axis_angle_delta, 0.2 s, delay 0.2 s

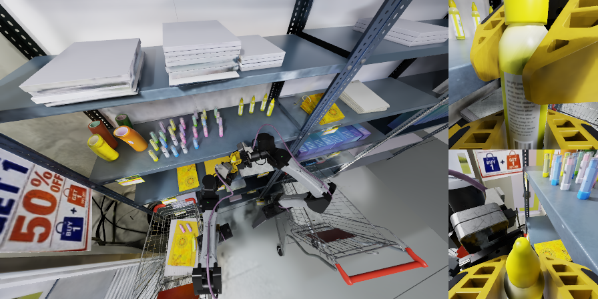R 230 30 406, 19 96 -22, 98 -20 -1, 28. L 230 16 350, 41 -91 2, -91 -41 3, 28. Camera -81 194 970, 56 -22 -80, -37 -93 0

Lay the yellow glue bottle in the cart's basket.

right position: -0.1 0.0 -0.2; rotation: -0.26 0.80 0.55 0.9; gripper: 4.6
left position: -0.1 0.0 0.4; rotation: -0.37 -0.93 0.00 0.6; gripper: 2.1
